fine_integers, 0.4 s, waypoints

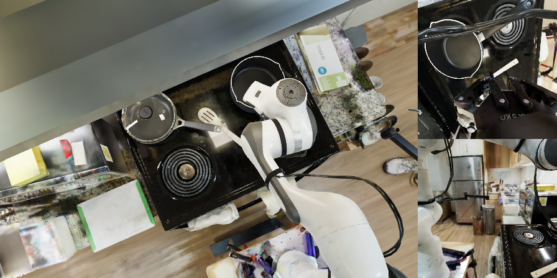R 582 -74 253, 6 0 -100, -98 21 -5, 30. Camera 452 177 1271, 13 -6 -99, -41 -91 0
58244,-7433,25326,-19452,24073,-499,2976

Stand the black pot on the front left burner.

61637,-12679,19933,-19977,23840,-338,4443
